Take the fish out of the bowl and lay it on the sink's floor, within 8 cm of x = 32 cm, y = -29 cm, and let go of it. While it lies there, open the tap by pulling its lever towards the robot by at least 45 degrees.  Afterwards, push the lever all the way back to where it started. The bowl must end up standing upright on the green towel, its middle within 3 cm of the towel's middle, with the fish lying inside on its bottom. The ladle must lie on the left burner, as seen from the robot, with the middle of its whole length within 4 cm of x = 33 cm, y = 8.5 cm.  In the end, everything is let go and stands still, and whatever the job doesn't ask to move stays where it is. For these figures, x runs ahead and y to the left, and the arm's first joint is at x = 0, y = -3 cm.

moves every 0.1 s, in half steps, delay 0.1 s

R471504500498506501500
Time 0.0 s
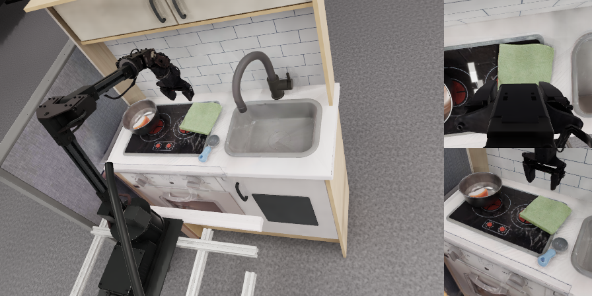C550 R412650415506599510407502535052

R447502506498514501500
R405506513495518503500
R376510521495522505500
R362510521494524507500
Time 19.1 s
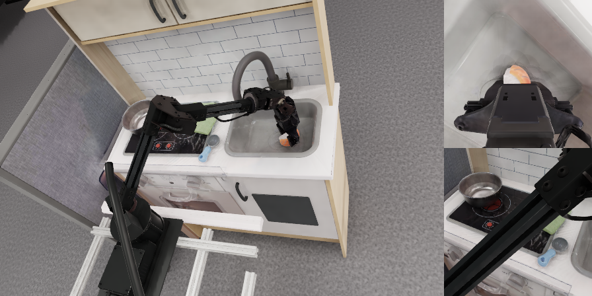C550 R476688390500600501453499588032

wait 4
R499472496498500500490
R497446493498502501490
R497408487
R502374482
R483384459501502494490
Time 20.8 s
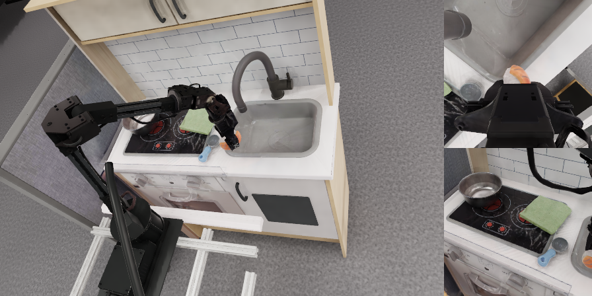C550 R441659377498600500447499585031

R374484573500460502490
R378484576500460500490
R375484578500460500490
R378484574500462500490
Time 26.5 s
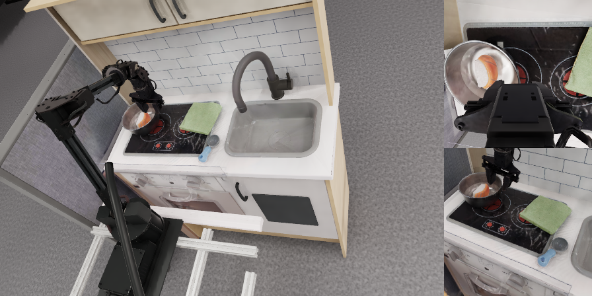C550 R384658418481598504405481523033

hold
R494520501498498500500
R488540499
R486550497498496501500
R482548496
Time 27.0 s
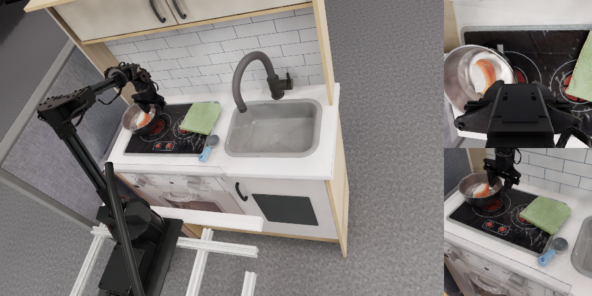C550 R384661419481598506405480524033

R488528497498498500467
R491512496498498500467
R490504498498496500481
R492502498498498500495
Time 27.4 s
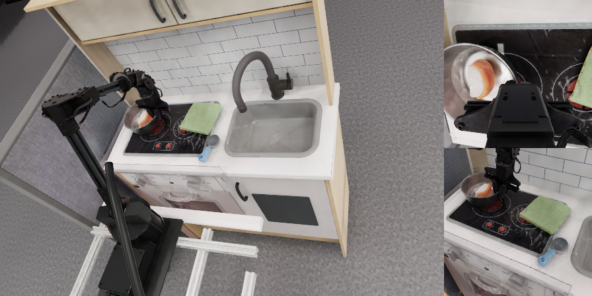C550 R383666419481598505405480524006

R492502498498498500495
R493504496498498500495
R494502499
R494502499
R495502497
R496502499
R496500499
hold
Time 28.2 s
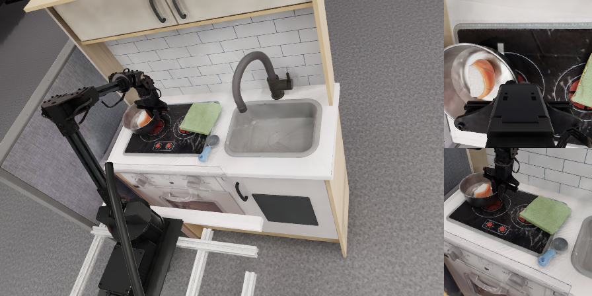C550 R383666419481598505405480523006

hold
hold
R508470500
R516436502500502498495
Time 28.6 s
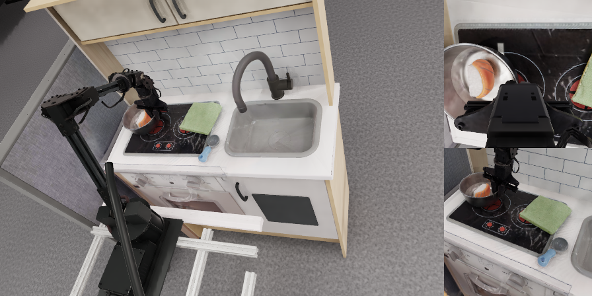C550 R382666418480598503405480523006

R542438495502508499495
R572446492507512497495
R609466480504520499495
R641482475504526499495
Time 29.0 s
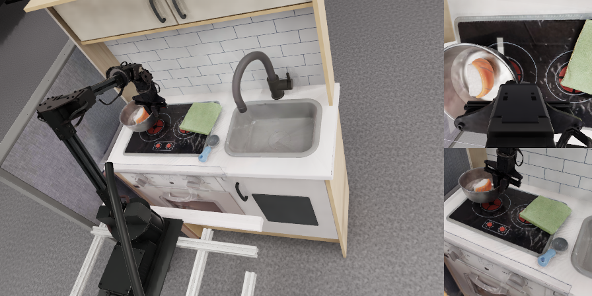C550 R388659416480598502405480525006

R650488471502528499495
R651492469502528499495
R632494473502524499495
R618494476502524499495
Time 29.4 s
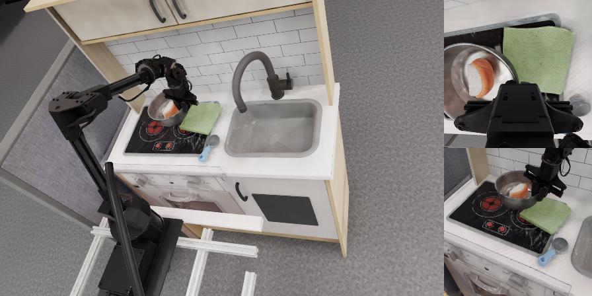C550 R416657410481598506411480541006

R582506484503516497495
R557514493505512497495
R531508499505506497495
R520498501
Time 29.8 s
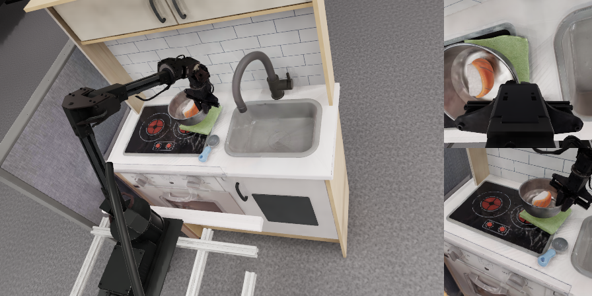C550 R426661408481598507414480547006

R516492502
R516490502
R515490499
R516490500
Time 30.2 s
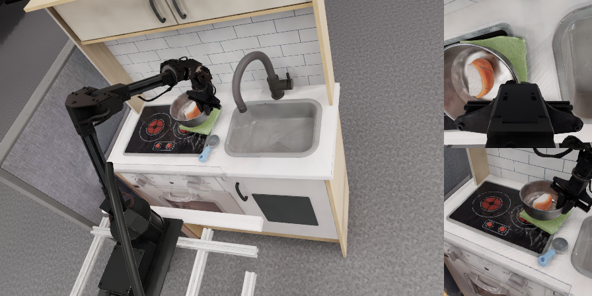C550 R426661408481598506414480547006

R512492503
R508494502
R502496500
hold
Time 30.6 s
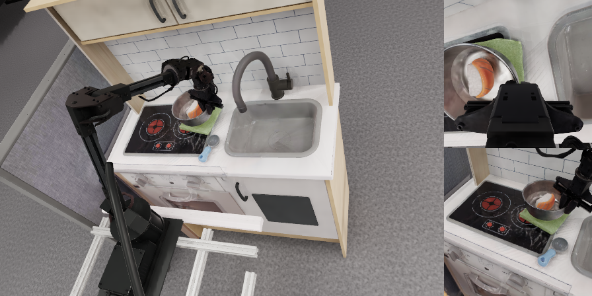C550 R427661408481598508414480548006

hold
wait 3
R500518498500500502495
R497536495
R497532493495500503525
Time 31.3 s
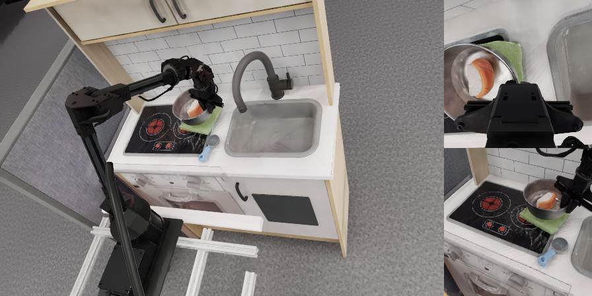C550 R428661409483598510414481546006

R495518495495500503525
R493512494495500503518
R493510494
R493510494
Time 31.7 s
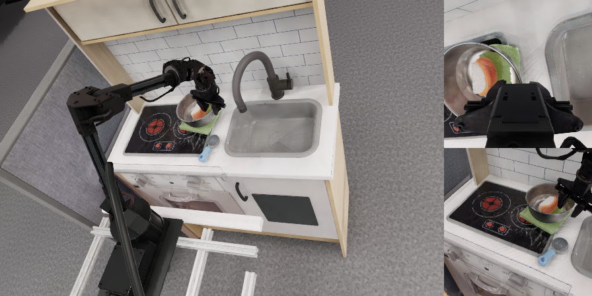C550 R429662409484598510413481546029

R495510495
R495510497
R497506497
hold
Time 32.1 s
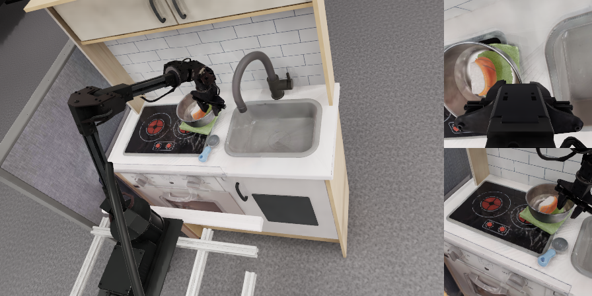C550 R429663409484598510414481546029

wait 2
R503474495
R509446490500500498500
R502452464498504491505
R494460439498506483505
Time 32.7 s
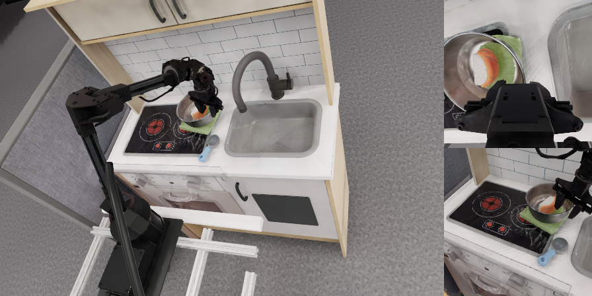C550 R427660406482598507413481546030

R482478412494510480507
R474488400492510480500
R475506414492508482500
R482522436495506485500
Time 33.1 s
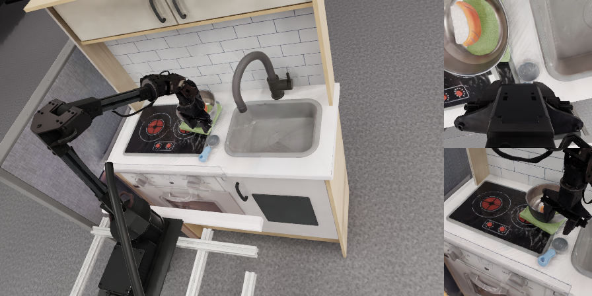C550 R423657389494600501414494551037

R489534467498502491500
R493536486498500500500
R500520498
R500508500
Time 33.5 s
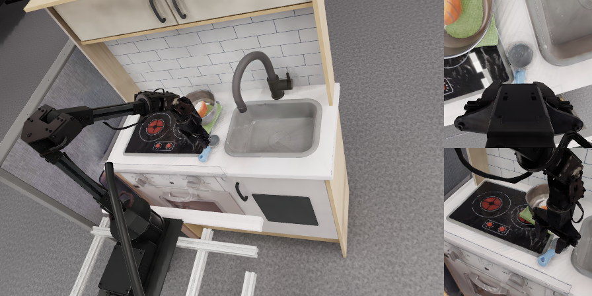C550 R422662382499600500415499553037

hold
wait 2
R497522503502496499500
R497544503504494499500
R494552499
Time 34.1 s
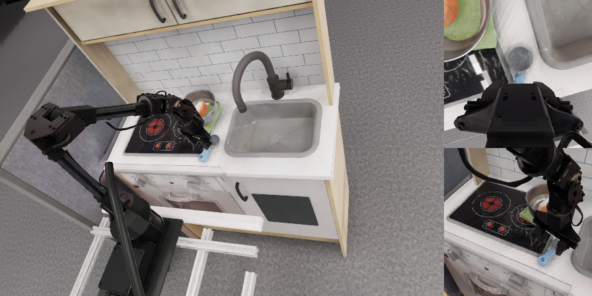C550 R422665383500600502415499553037

R496548499
R496526501498498501462
R496508499498498501462
R498500501500498500477
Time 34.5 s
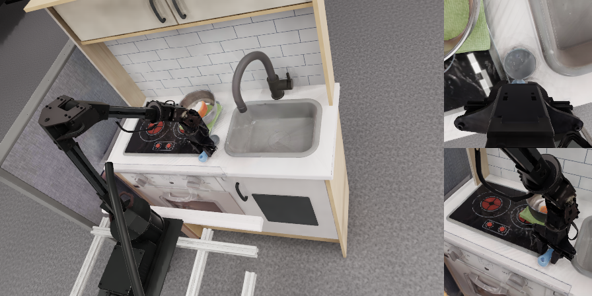C550 R422673382500600500415500553022

R498500501500498500482
R498500501500498500482
R498500501500498500482
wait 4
R500468502
R500436502502500499490
R469436501503500497490
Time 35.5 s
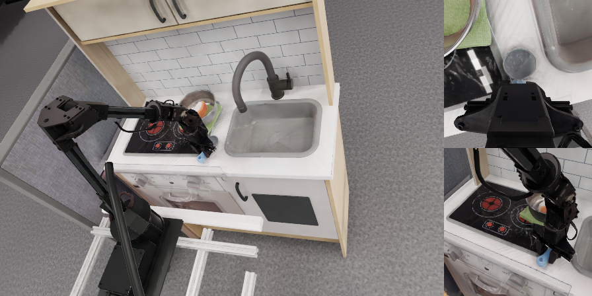C550 R421671381498600498415499552019

R440448501503500497490
R404472517
R377492525502496499490
R375498553502494499490
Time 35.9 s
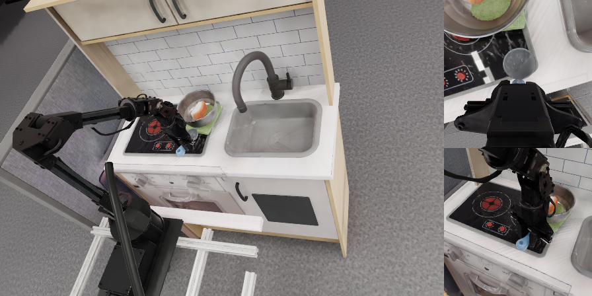C550 R407663383499600500415499553019

R382496575500494500490
R402494596500492500490
R414500605498494500490
R430504597
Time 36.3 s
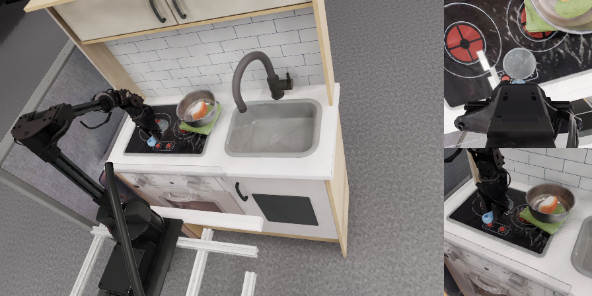C550 R384661401499600501414499552019

R441510585
R461524563502498499490
R475540546
R490548518
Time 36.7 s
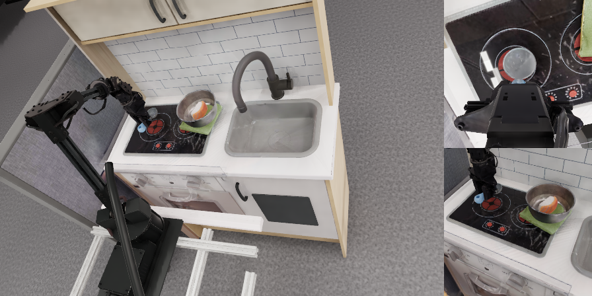C550 R375665413499600500413499550020

R499546504498504500490
R502526499498502500522
R502508500500502500522
R502500500500502500516
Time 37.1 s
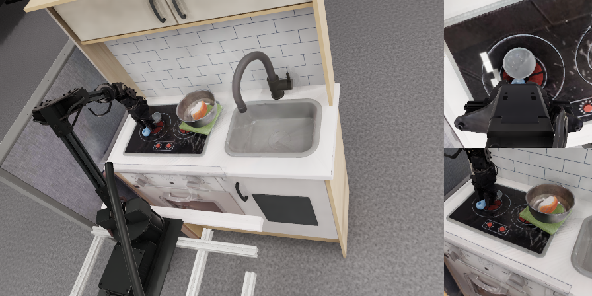C550 R374671415499600500413499550030

hold
hold
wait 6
R502466500502502500500
R502432500
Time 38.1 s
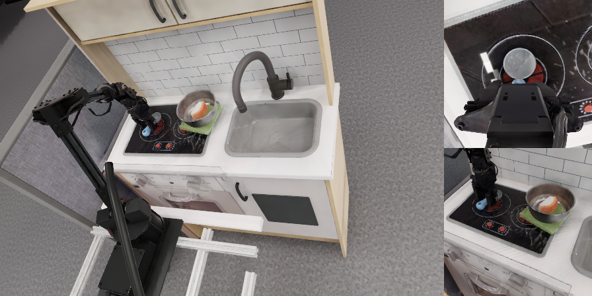C550 R374671415499600500414499550039

R499410494504500499508
R498402489506500499508
R498418489504498499509
R498442491504498499505
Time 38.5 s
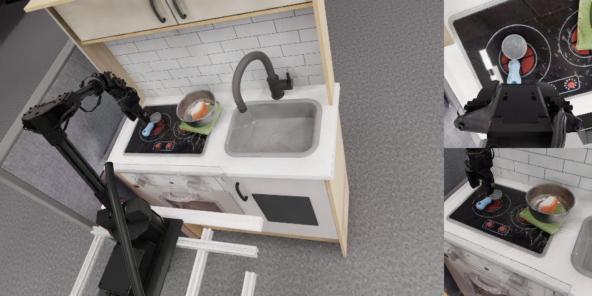C550 R374655412499600499414500551048

R499470496
R498484500
R498492501
R500494502
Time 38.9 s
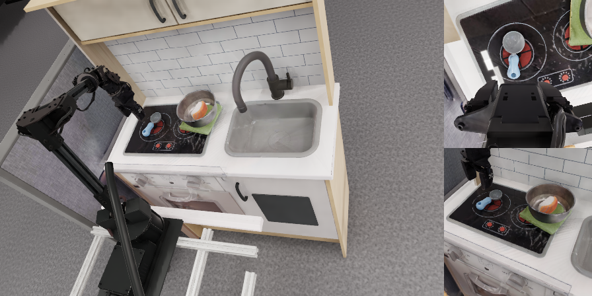C550 R374652411499600500414500551050

R500492502
R498494501
R500496502
R500496502
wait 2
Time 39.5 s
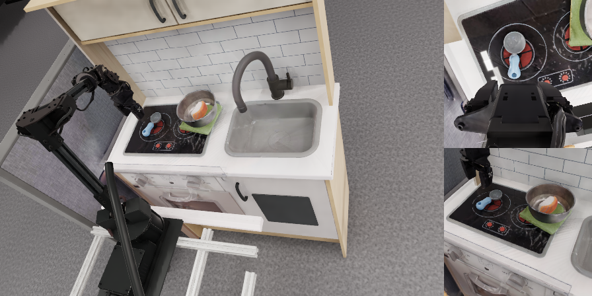C550 R374651411500600500414500551050

hold
hold
hold
hold
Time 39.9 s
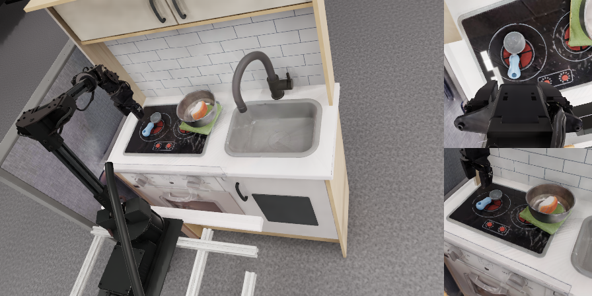C550 R374651411500600500414500551050

hold
hold
hold
hold
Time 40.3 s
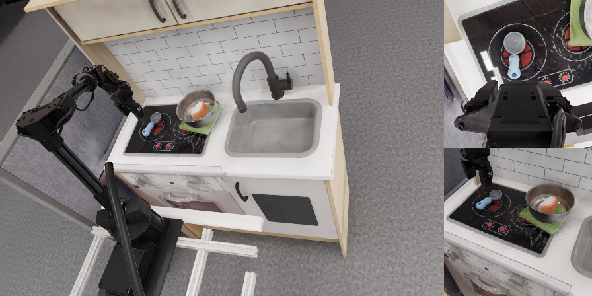C550 R374651411500600500414500551050

hold
hold
hold
hold
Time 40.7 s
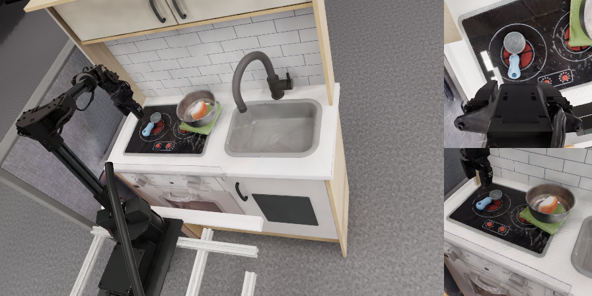C550 R374651411500600500414500551050

done
